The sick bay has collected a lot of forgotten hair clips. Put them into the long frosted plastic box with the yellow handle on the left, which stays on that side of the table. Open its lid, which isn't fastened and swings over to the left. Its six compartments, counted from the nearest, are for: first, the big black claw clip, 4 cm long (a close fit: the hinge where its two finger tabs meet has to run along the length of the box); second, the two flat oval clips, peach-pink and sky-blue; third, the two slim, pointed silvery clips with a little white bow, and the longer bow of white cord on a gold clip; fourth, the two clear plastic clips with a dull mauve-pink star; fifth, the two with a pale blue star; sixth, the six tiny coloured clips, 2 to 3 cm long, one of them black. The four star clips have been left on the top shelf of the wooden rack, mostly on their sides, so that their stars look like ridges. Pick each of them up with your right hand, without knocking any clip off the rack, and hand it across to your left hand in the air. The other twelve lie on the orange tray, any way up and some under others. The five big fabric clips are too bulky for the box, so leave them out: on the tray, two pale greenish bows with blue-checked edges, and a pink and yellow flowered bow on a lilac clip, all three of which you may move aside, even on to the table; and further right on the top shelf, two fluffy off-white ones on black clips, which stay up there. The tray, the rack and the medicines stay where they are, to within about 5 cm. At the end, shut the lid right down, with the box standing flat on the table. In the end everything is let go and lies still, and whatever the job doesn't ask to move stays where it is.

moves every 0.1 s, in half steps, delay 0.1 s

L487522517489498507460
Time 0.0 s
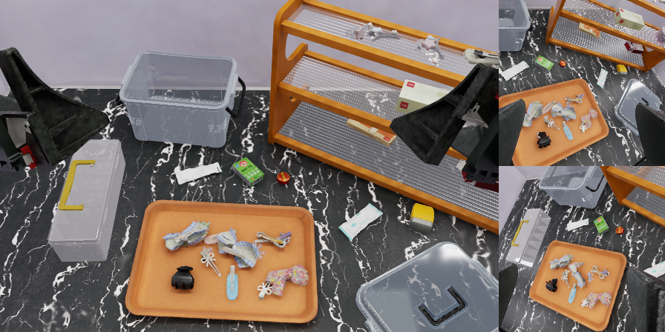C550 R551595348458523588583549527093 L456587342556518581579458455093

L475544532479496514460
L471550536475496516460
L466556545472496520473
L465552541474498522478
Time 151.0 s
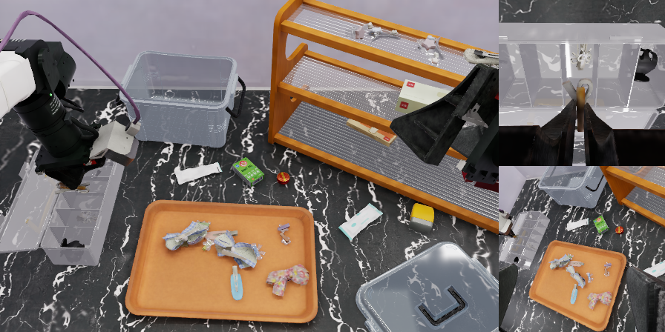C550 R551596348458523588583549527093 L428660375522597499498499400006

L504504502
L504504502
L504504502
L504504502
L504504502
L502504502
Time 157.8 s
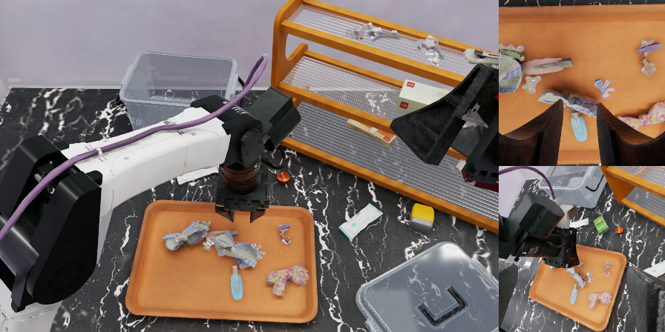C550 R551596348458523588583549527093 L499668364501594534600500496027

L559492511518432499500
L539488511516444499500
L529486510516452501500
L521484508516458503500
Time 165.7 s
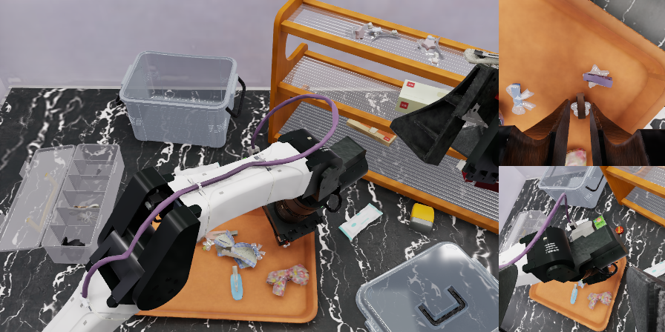C550 R551596348458523588583549527093 L515683362478592533589505546016

L449362544515508487500
L438370553517508487500
L444388557519510486500
L436412549513516493500
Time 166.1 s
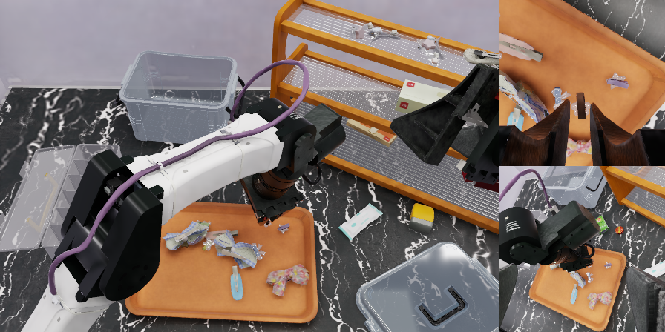C550 R551596348458523588583549527093 L505670367481591536590502543016

L451420544513512493500
L450416552517514491500
L444416555519514490500
L432418554519516490500
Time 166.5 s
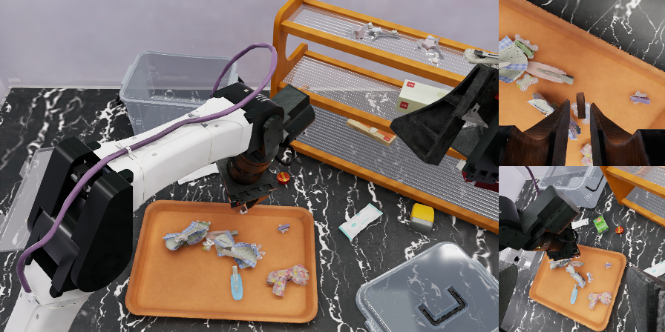C550 R551596348458523588583549527093 L496668370481592535592505538016

L448418554521512488500
L447422558521512488500
L445430561521516488500
L435438559519518490500
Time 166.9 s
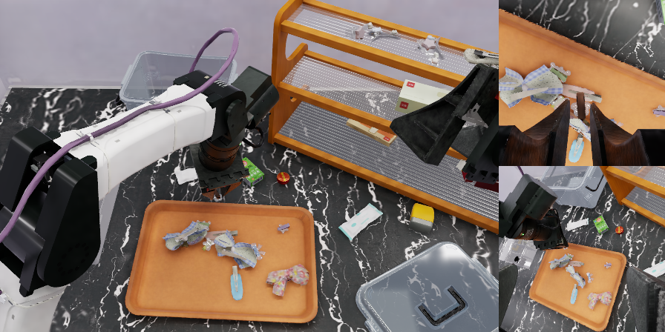C550 R551596348458523588583549527093 L485665375483591537594504533016

L444438555519514490500
L443434561523514490500
L445434561525516490500
L435436561523518492500
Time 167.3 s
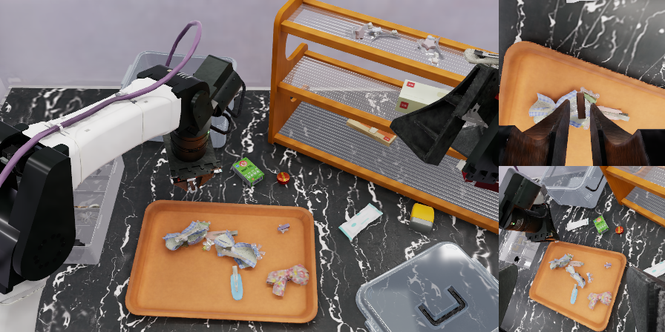C550 R551596348458523588583549527093 L473665380486592537596504526016

L445434559523514492500
L443434563525514492500
L441436561525516492500
L433438564524518494500
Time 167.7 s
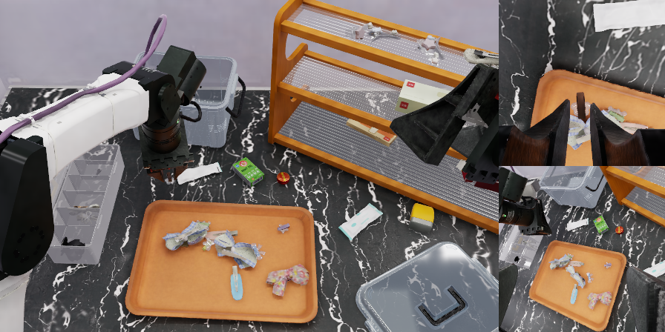C550 R551596348458523588583549527093 L463665385489592539598503520016

L443434561526514494500
L439432563526514494500
L441434561526516494500
L431434564526518494500
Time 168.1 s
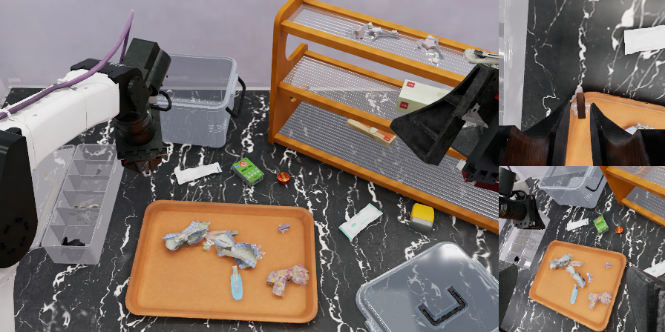C550 R551596348458523588583549527093 L453665390492591540599502515016

L439434559526514496500
L435436559526516496500
L437440561526518498500
L433442566526518498500
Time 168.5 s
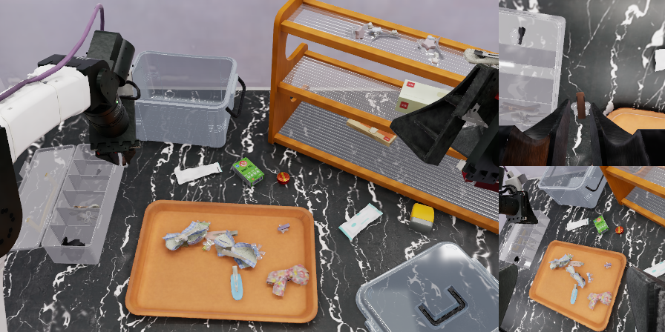C550 R551596348458523588583549527093 L442665394495591542600501509016

L439444563526514498500
L447454562524512498500
L461462561524512498500
L469468561524512498500
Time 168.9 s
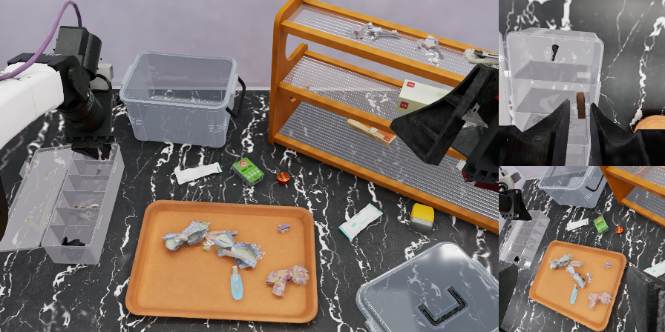C550 R551596348458523588583549527093 L432665398498590544600501504016

L471470559522510498500
L472468556522508498500
L476466554522506498500
L480462554522504498500
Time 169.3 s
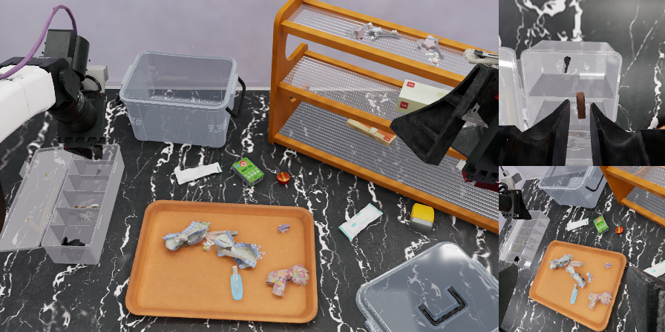C550 R551596348458523588583549527093 L428668400500590544600500500016

L480458552524504498500
L480458552524502498500
L478458552524502498500
L482458550522502500500
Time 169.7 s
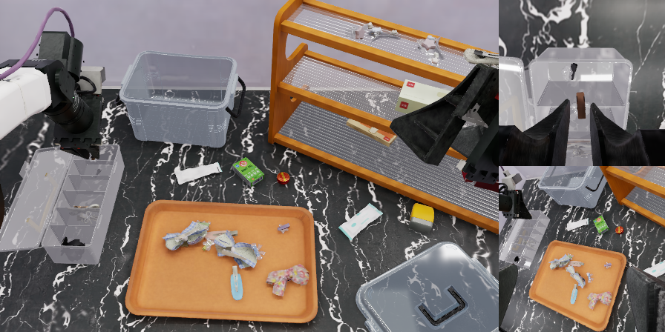C550 R551596348458523588583549527093 L426668401501589545600500498016

L488460545520500500500
L491458543520500498500
L493458541520500498500
L493458541520500498500
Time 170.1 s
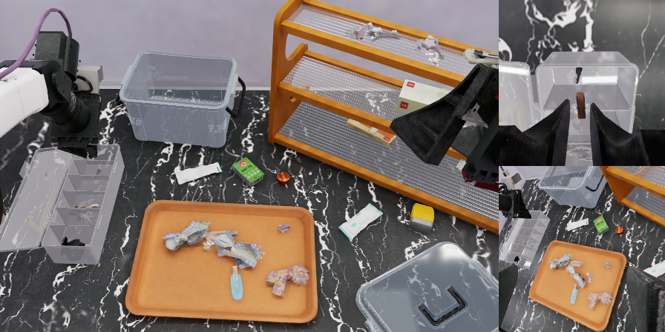C550 R551596348458523588583549527093 L425669402501589546600500497016

L493458541518498499500
L493460537518498499500
L494464531514498499500
L497480514508500499500
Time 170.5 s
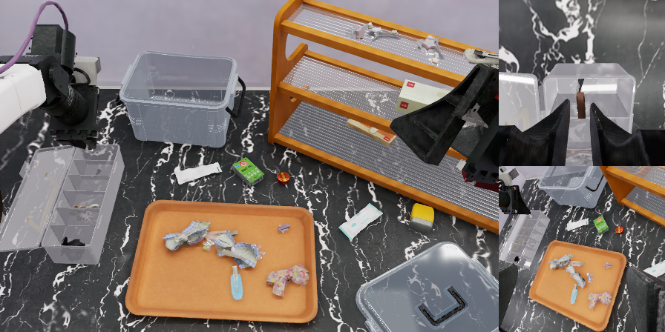C550 R551596348458523588583549527093 L425665406501586551600500497016

L500490504
L502494500
L502496498
L500496498
L500496498
L500496498
L500496498
L500496498
L500496498
L500496498
L500496498
L500510494
L499526492500498500500
L499538492
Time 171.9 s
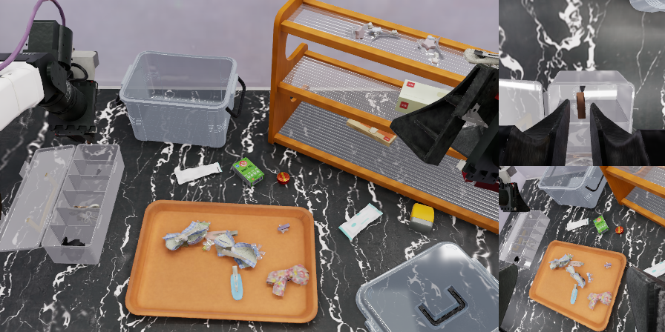C550 R551596348458523588583549527093 L424664407502585553600500497016

L499548490
L500548494
L500546500
L500544502
